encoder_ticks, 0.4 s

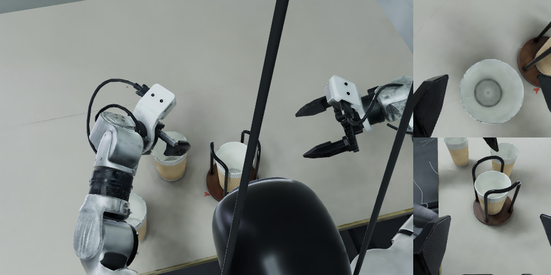R joints -89 -78 101 32 86 -11 78, 321 -175 170, 17 85 -50, 98 -21 -2, 81. L joints -78 30 -29 35 -9 55 -57, 415 46 118, 39 -57 -73, -82 -57 1, 82. Camera -148 120 879, 57 -15 -81, -25 -97 0
1040,1159,3192,2411,3028,1919,2937,81,1163,2393,1715,2450,1943,2676,1405,82

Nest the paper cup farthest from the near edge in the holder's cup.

1081,1115,3175,2389,3084,1889,2931,82,1162,2393,1715,2450,1943,2676,1405,82
